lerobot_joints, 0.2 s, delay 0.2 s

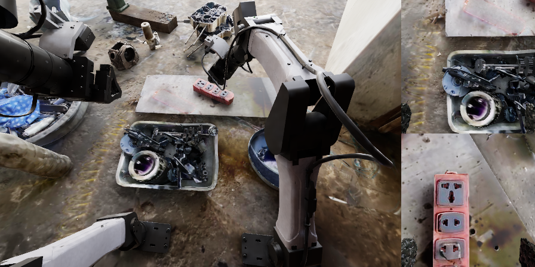R joints 14 137 130 -54 -22 -44, 542 -1 127, 34 47 -82, 87 -48 9, 84. L joints 12 77 99 -84 5 11, 273 247 305, 46 1 -89, 0 -100 -1, 94. Camera 58 -7 557, 46 9 -88, 10 -99 -5
{"right_j1.pos": 13.6, "right_j2.pos": 136.5, "right_j3.pos": 129.8, "right_j4.pos": -54.4, "right_j5.pos": -21.9, "right_j6.pos": -43.6, "right_grip.pos": 90, "left_j1.pos": 12.3, "left_j2.pos": 77.1, "left_j3.pos": 98.8, "left_j4.pos": -84.5, "left_j5.pos": 5.4, "left_j6.pos": 11.3, "left_grip.pos": 100}

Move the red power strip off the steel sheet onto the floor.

{"right_j1.pos": 14.2, "right_j2.pos": 139.8, "right_j3.pos": 132.3, "right_j4.pos": -56.8, "right_j5.pos": -23.7, "right_j6.pos": -44.3, "right_grip.pos": 89, "left_j1.pos": 12.3, "left_j2.pos": 77.1, "left_j3.pos": 98.8, "left_j4.pos": -84.5, "left_j5.pos": 5.4, "left_j6.pos": 11.3, "left_grip.pos": 100}
